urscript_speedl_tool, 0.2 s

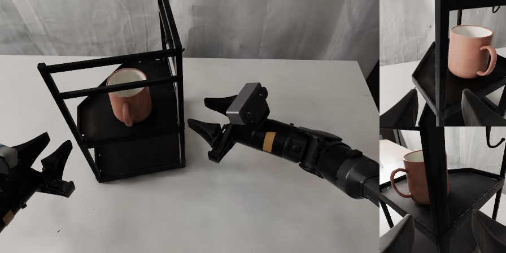R 25 468 369, -83 20 52, 53 1 85, 57. L -239 464 295, 34 19 92, 94 0 -35, 44. Camera 707, 0 81 59, 100 0 0

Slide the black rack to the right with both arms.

speedl(in_tool([0.000, 0.000, 0.000, 0.00, 0.00, 0.00]), a=5) # right
rq_move(113) # right
speedl(in_tool([0.002, -0.005, 0.007, 0.00, 0.00, 0.00]), a=5) # left
rq_move(143) # left
